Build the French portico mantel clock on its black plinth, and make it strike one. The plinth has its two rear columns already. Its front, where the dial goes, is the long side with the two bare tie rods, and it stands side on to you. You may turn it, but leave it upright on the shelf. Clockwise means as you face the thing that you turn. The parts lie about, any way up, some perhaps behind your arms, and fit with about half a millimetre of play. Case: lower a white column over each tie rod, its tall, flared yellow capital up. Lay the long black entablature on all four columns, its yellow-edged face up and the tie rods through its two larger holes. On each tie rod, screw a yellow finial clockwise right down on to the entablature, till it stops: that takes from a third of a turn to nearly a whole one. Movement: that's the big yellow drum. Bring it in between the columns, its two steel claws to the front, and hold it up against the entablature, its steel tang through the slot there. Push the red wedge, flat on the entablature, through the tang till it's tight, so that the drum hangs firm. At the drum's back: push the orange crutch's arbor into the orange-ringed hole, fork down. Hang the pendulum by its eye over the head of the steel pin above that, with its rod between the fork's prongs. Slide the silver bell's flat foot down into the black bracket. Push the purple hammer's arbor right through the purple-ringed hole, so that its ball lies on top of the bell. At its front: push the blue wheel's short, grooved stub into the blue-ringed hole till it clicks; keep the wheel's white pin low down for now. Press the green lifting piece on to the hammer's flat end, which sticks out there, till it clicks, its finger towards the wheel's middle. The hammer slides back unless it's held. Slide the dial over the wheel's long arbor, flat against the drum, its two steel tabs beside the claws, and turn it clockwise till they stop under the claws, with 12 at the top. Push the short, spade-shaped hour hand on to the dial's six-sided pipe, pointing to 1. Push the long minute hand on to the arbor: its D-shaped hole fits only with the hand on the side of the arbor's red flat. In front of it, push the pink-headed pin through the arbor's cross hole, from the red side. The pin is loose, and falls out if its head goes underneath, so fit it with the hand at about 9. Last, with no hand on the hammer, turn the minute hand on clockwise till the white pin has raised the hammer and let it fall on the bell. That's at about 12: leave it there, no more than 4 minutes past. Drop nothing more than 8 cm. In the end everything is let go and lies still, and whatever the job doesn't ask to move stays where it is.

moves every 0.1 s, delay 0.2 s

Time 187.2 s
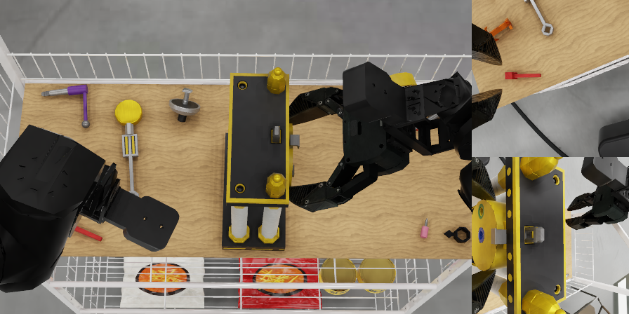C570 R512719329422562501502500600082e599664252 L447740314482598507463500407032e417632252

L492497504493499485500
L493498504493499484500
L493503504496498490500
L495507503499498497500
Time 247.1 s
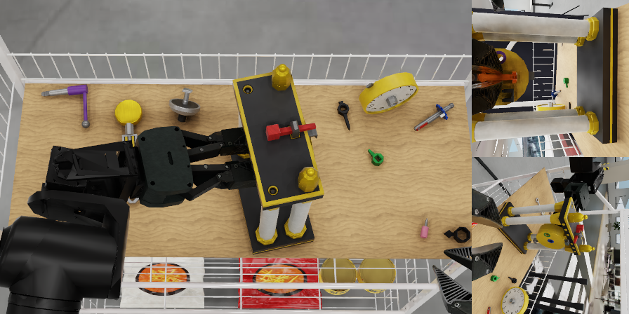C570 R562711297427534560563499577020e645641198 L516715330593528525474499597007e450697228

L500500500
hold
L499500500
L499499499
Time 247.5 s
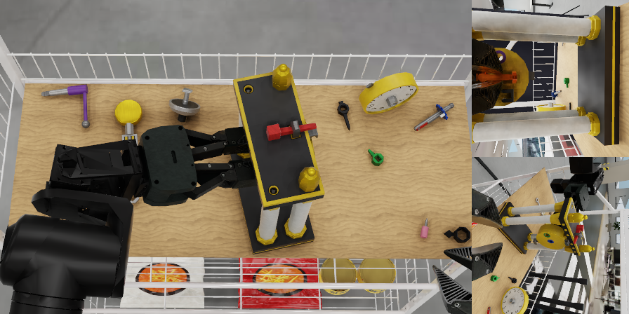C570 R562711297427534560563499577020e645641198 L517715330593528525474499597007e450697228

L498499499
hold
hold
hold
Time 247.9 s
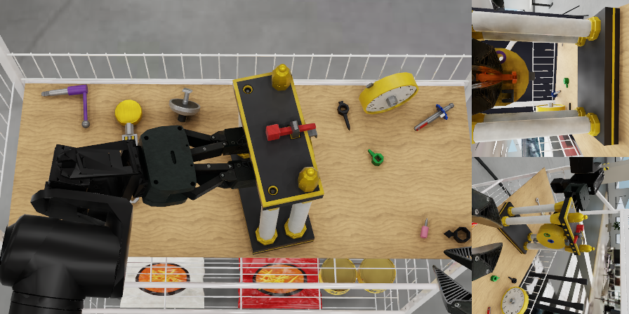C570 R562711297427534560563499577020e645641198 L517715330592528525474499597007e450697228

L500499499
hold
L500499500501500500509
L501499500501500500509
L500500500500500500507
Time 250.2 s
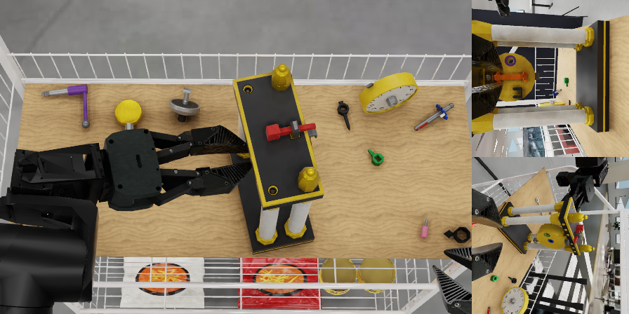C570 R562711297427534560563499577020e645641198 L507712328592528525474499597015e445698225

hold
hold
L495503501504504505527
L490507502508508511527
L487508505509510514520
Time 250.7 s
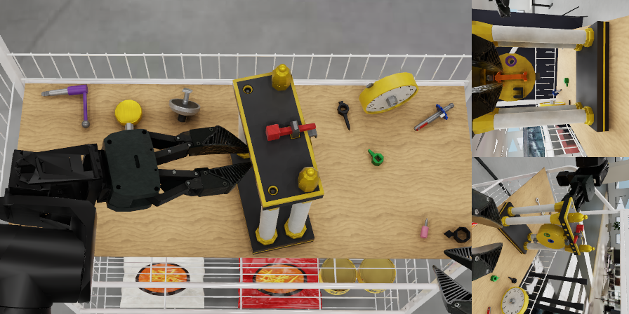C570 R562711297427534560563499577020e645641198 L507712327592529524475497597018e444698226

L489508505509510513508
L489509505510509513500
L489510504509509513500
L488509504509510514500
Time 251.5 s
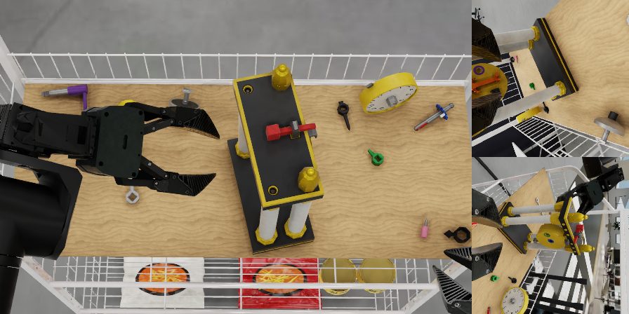C570 R562711297427534560563499577020e645641198 L497719330580559511510468594042e436687237

L487508505509509513500e488483511
L487508505509510513500
L488509504509510514500
L488508505509509514500
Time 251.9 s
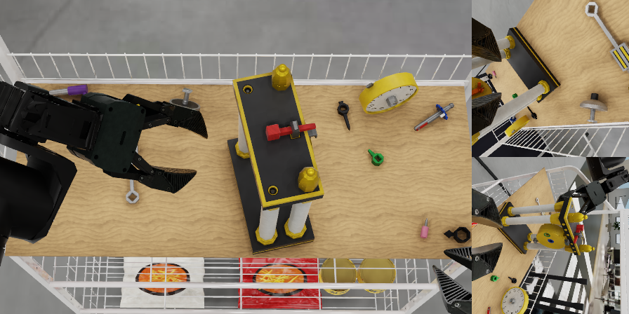C570 R562711297427534560563499577020e645641198 L492722331568572509530460587042e432680242

L488507505509509513500
L487507505510510513500e491485507
L487508505510510513500e490484506
L486508505509510514500
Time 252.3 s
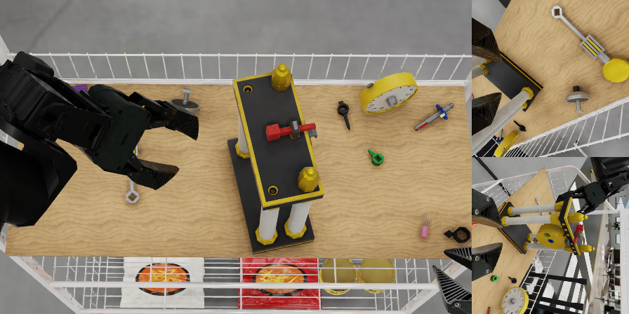C570 R562711297427534560563499577020e645641198 L487726333554583511550458575042e431676245

L488508504509510513500
L488507505509509513500
L488507504509509513500
L490505505510510513500
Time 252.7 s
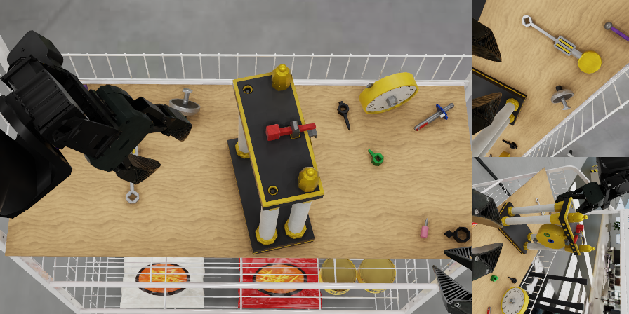C570 R562711297427534560563499577020e645641198 L481729335538591516568461561042e428671247

L488506505510510513500e492491501
L490506504509511513500e492492501
L488507504509511514500
L490506504510510513500
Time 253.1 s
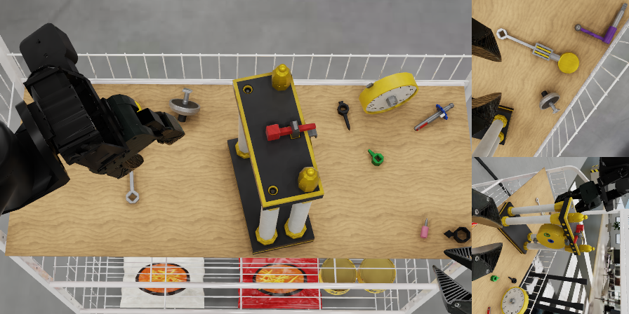C570 R562711297427534560563499577020e645641198 L476733337522594524583469546042e426669247

L489506504510510513500
L491507503509511513500
L491508503508510513500
L490507504509510512500
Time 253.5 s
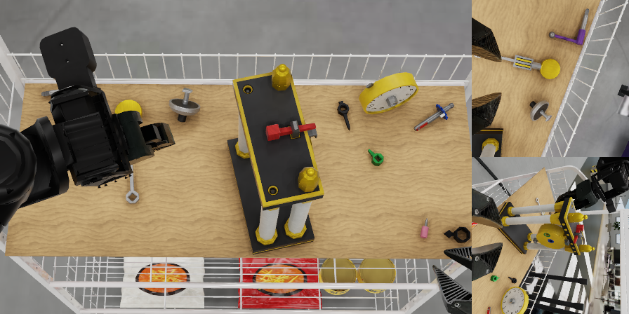C570 R562711297427534560563499577020e645641198 L470735339507593535594482529042e423668246

L491507504509510512500
L495505501505506508500
L501506501502503503500
L499507504
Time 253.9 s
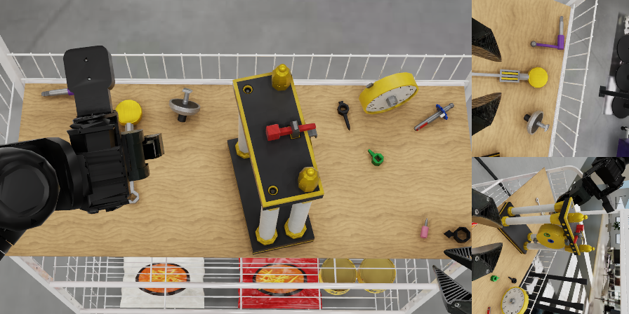C570 R562711297427534560563499577020e645641198 L465738340496589546599497516042e421668245

L498508503500501501500
L499507503501502501500
L499506504501502502500
L499506503
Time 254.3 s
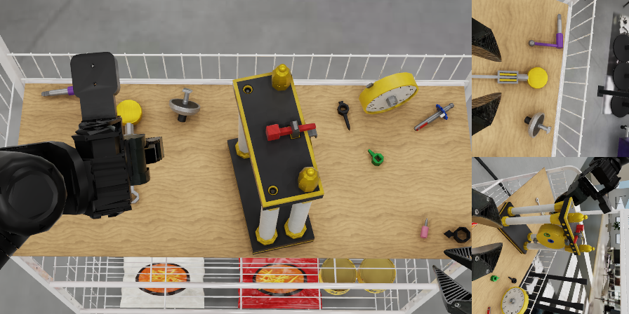C570 R562711297427534560563499577020e645641198 L465741341495588547599499513042e422668245

L500505503501501501500
L500503502
hold
hold
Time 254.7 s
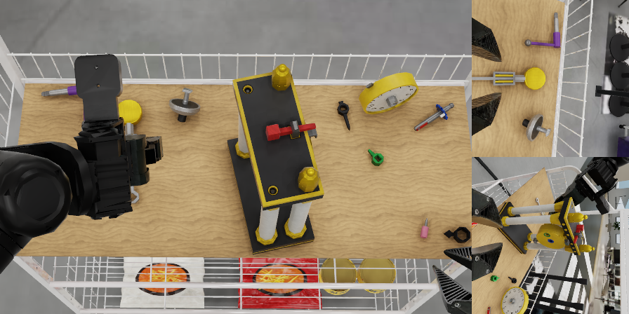C570 R562711297427534560563499577020e645641198 L464743343494587548599501512042e423668246

hold
L501509505
L501517509
L499518509
L497515509
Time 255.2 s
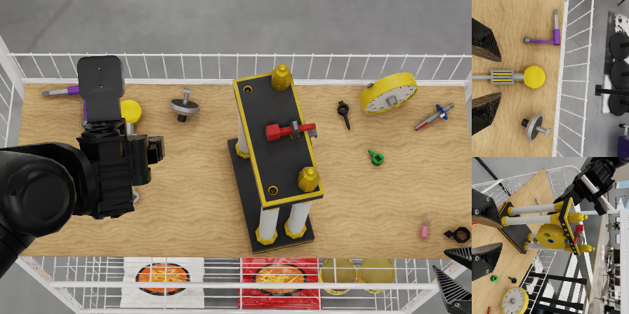C570 R562711297427534560563499577020e645641198 L465746344494587549599500511042e424669246

L497510507
L498506505
L499503504
L500502503
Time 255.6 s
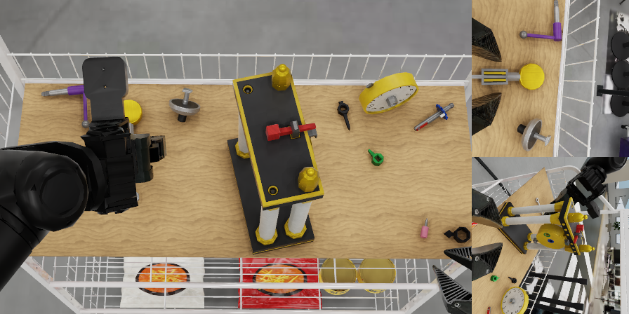C570 R562711297427534560563499577020e645641198 L464751347494587548599501511042e428669248

L499501502
L500500502
L500500502500500500460
L500499501500500500460
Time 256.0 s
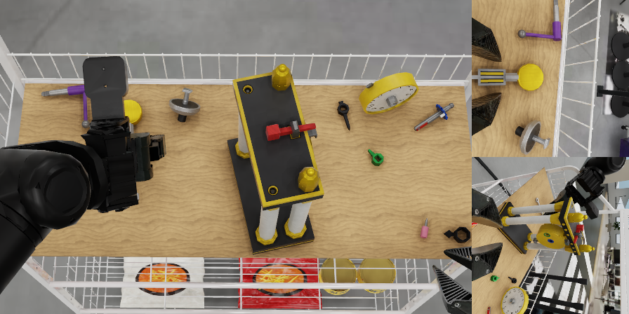C570 R562711297427534560563499577020e645641198 L464753348494587548599501511042e430669249

L499499501500500500468
L499500500500500500480
L499500500500500500480
L499500500500500500479
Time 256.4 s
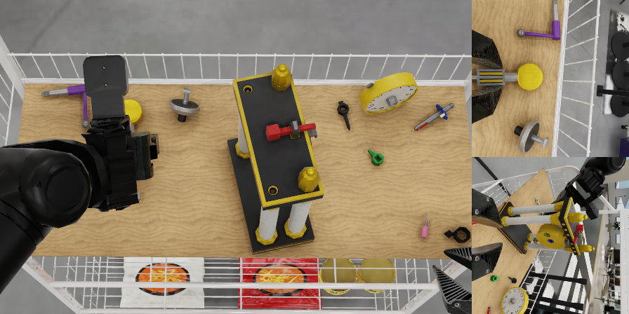C570 R562711297427534560563499577020e645641198 L464753348494587548599500511021e430669249

L499495499
L499491497
L501481495
L502475493
L502483497
L502494500
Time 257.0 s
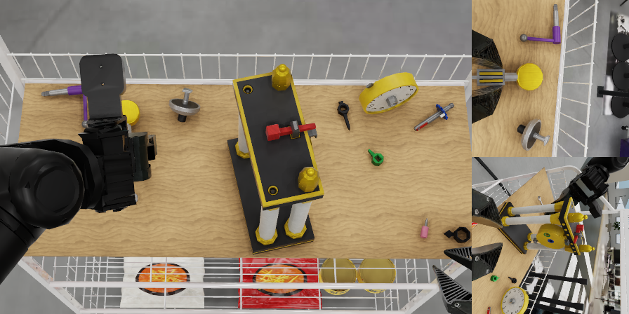C570 R562711297427534560563499577020e645641198 L464748346494588548599501512021e427669248

hold
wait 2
L502489499499498498490
L504480498498496497490
L507482499495493493490
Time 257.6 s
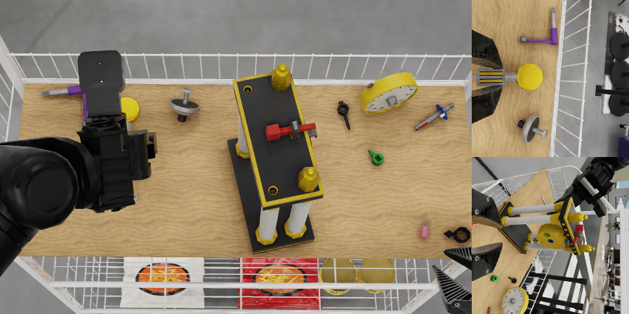C570 R562711297427534560563499577020e645641198 L465745345494588548599500512021e426668247

L511490497493490489490
L510496496492489488490
L510498495492489488490
L510498495492488489490
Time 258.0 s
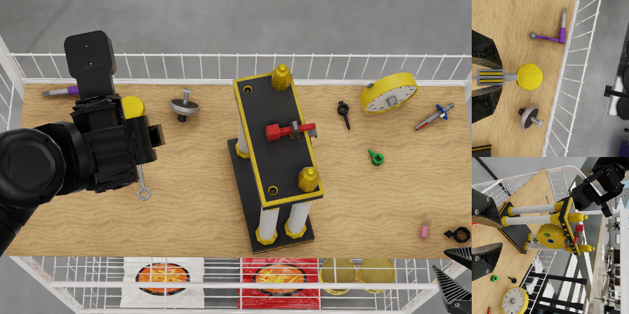C570 R562711297427534560563499577020e645641198 L469739343501592540597489523021e427667248

L512498495492488489490
L512498495491488488490
L511499495491488488490
L511499495492488488490
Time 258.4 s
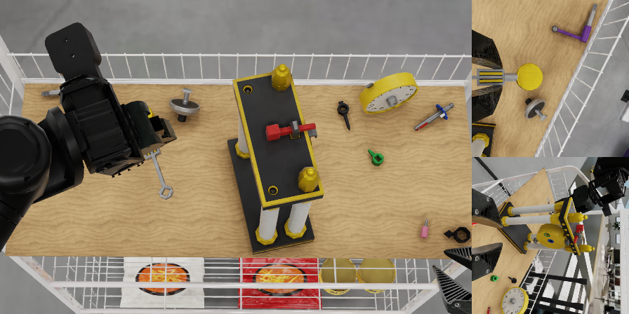C570 R562711297427534560563499577020e645641198 L474738341511595530588477541021e429668249

L512499494492489488490
L512498494491489488490
L512498494491488488490
L512498494492488489490
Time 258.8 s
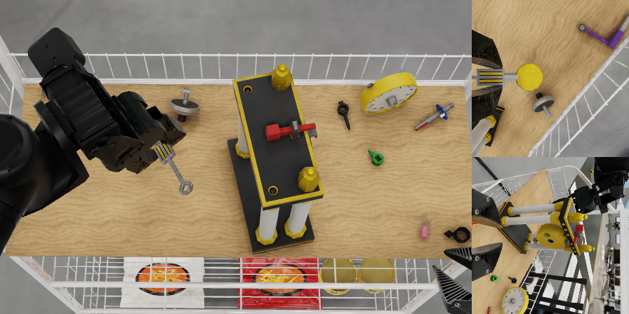C570 R562711297427534560563499577020e645641198 L479737339524595521574468559021e431671248

L513498494492489489490
L515496494492490488490
L513497494492489488490
L513498494492489488490
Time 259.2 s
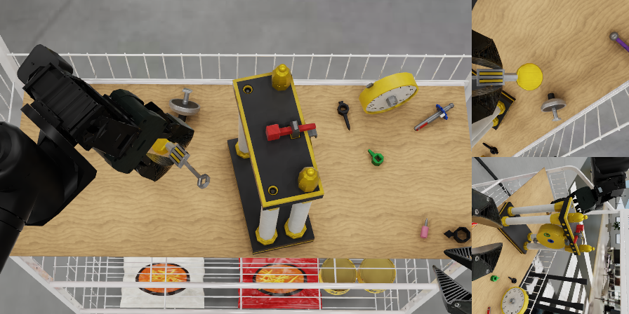C570 R562711297427534560563499577020e645641198 L484735336538591515557464574021e432674247

L514497494491489488490
L514496494491489488490e496506494
L514496494492489488490e495507492
L511499494492489489490
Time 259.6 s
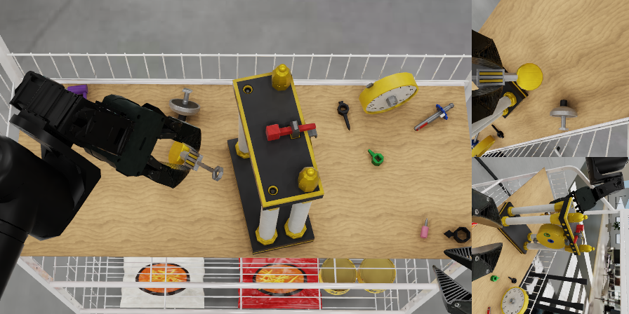C570 R562711297427534560563499577020e645641198 L490734334552585512536466587021e433678244

L513498494492489488490
L514496495492489488490
L514496494492489488490
L514496494492489488490
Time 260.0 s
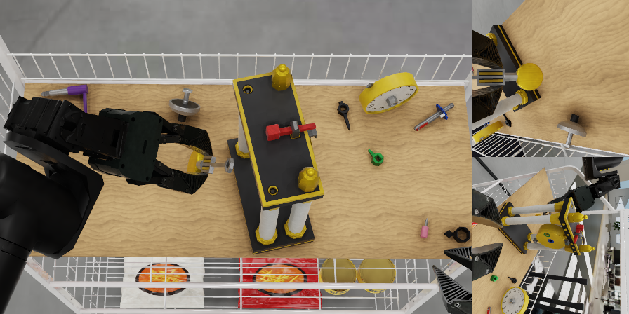C570 R562711297427534560563499577020e645641198 L495733332564576512515472595021e432682240

L514496494492489488490
L514496495492488488490e513520484
L513496495492488488490e516521483
L515496494492489487490
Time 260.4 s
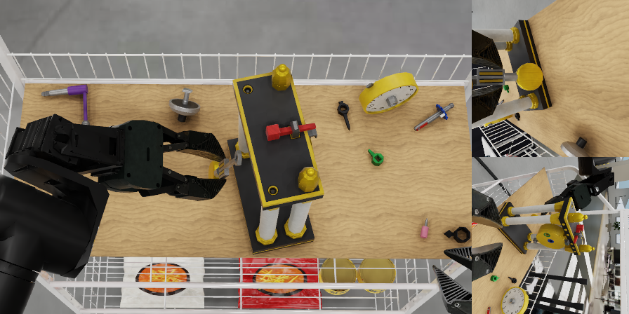C570 R562711297427534560563499577020e645641198 L500731330574565515495483598021e434688235

L513496496493489488490
L509497497496494493490
L508498500498498497490
L509498502e512503500
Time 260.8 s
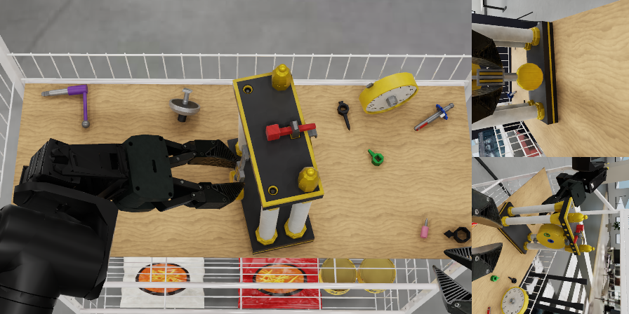C570 R562711297427534560563499577020e645641198 L505730328581554521478495597021e439694230

L510499502499499499490e513503499
L508500501
L506501501499498499490
L507500501
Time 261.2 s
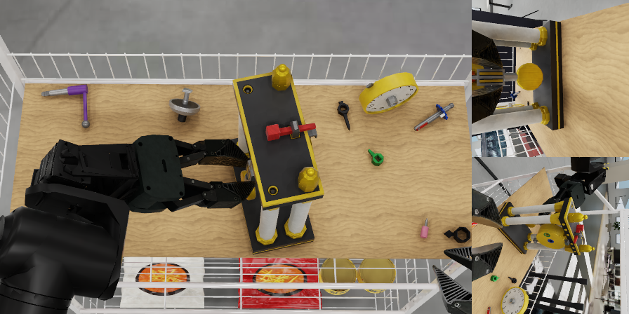C570 R562711297427534560563499577020e645641198 L509729328582553522476497597021e443695229

L508500501
L505500501
L502500501
hold
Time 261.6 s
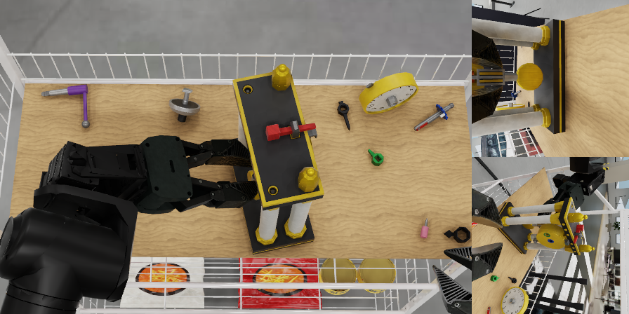C570 R562711297427534560563499577020e645641198 L511729329582552522475498597021e445696229

hold
L502500501500500499490
L503500502
L505500502
L506499503
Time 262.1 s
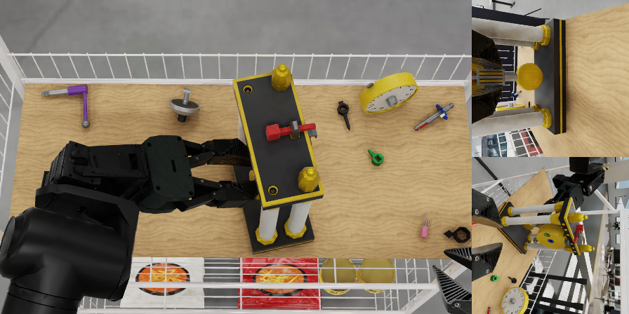C570 R562711297427534560563499577020e645641198 L511730329583552522475498597021e445696230

L508500502
L507500502
L507500501
L507501501
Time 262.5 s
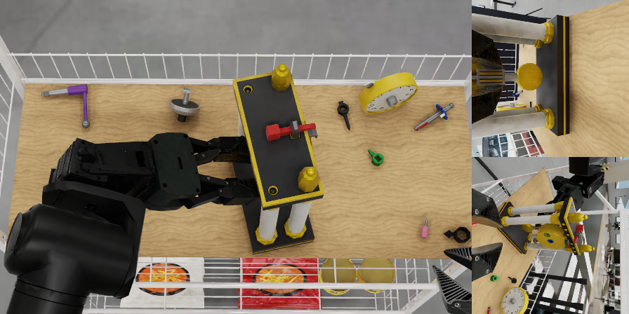C570 R562711297427534560563499577020e645641198 L514729330583551522475498597021e446695231

L506501501
L505500501
L500500500
L500500500
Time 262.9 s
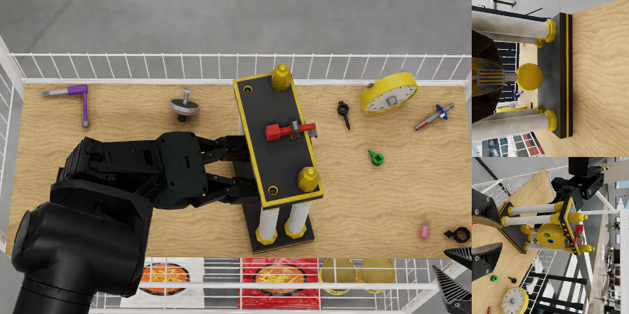C570 R562711297427534560563499577020e645641198 L515729330583551522475498597021e447695231

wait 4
L499500500
L499501500
L499502500
L499503500
L499503500
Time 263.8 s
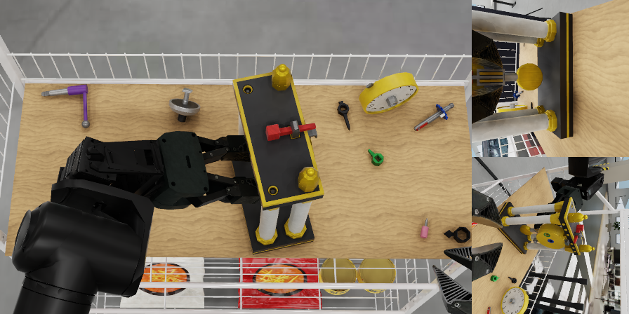C570 R562711297427534560563499577020e645641198 L516730330583551522475498597021e447695231

L499504500
L499505500
L500500500
L500500500500500500490
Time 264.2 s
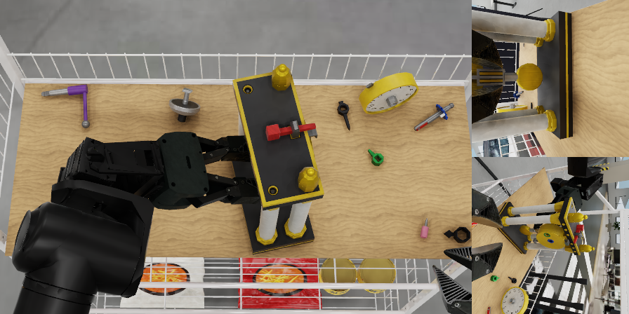C570 R562711297427534560563499577020e645641198 L516730330583551522475498597021e447695231

hold
hold
hold
hold
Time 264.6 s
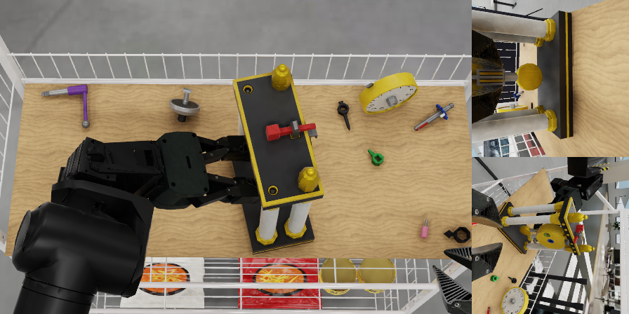C570 R562711297427534560563499577020e645641198 L516730330583551522475498597021e447695231

L500501500500500500514
L500501500500500500509
L500500500500500500507
hold
hold
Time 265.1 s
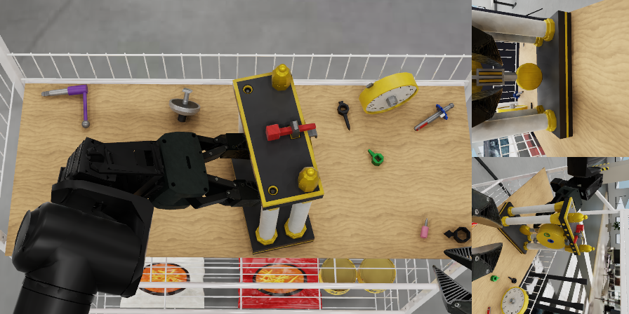C570 R562711297427534560563499577020e645641198 L516730330583551522476498597029e447695231

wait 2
L497498499
L495497499
L486492497
L479488495
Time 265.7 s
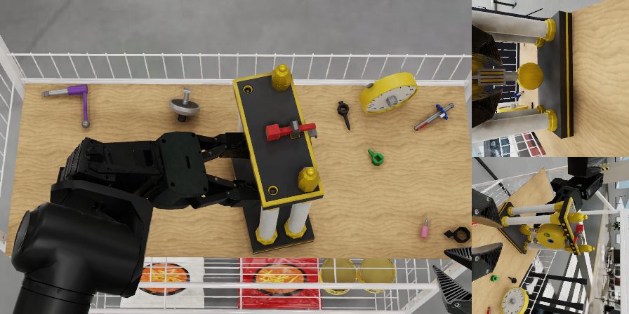C570 R562711297427534560563499577020e645641198 L515729330583550522475497597029e447695231

L479488496
L485491496
L493496497
L498499499
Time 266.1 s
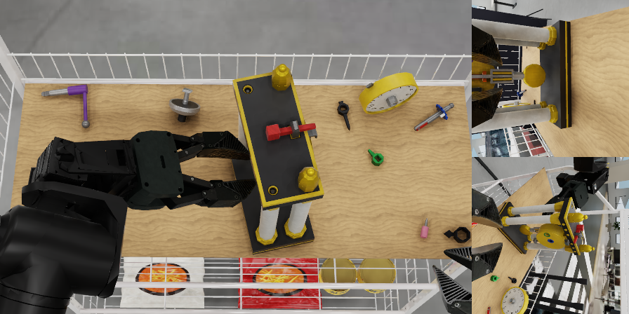C570 R562711297427534560563499577020e645641198 L508725328583551522475498597029e443695229

hold
hold
L498502500505501506500
L497503501511502512500
L498502502514502514500
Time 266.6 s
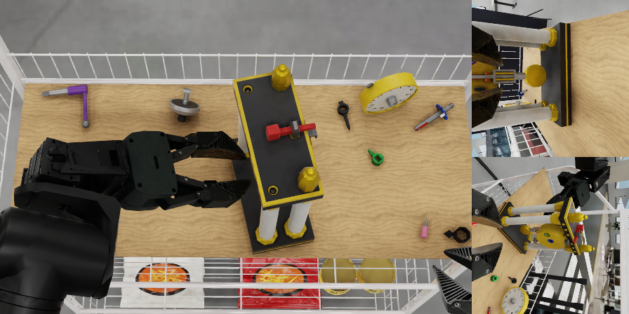C570 R562711297427534560563499577020e645641198 L507725328582552523475496597029e442696228

L498502501514502513500
L498502500513503513500
L498503500513503514500
L498501501514503514500e485498497
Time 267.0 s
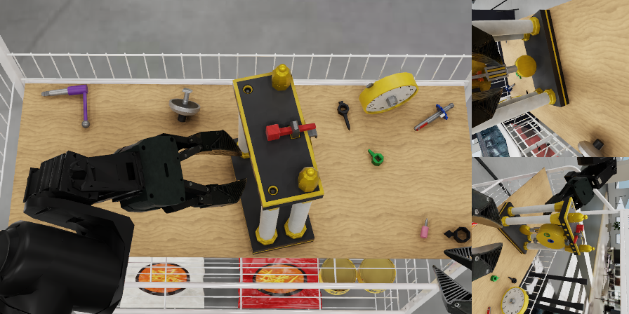C570 R562711297427534560563499577020e645641198 L505726329572562532481473594029e438696226

L498502500514503514500e484497497
L497502501513502514500
L500501500513503513500
L499503500514504513500
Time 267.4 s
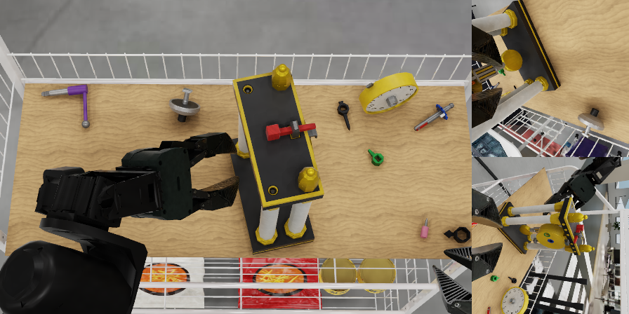C570 R562711297427534560563499577020e645641198 L503727330558569543492452588029e433696224

L498503500514504512500
L499503500514505512500
L499503500514506512500
L499503500514506511500
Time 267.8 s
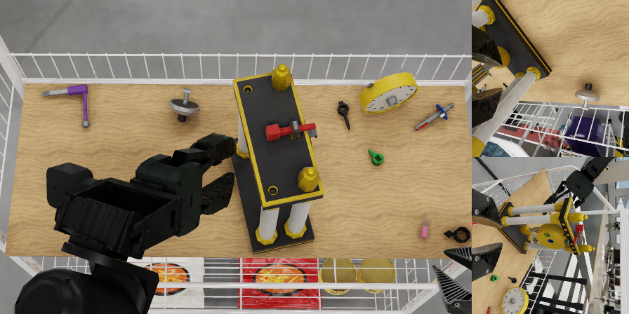C570 R562711297427534560563499577020e645641198 L502727332547569555507435576029e430696222

L498503500514506511500
L498504499514506511500
L498503500514506511500
L498504499514506511500
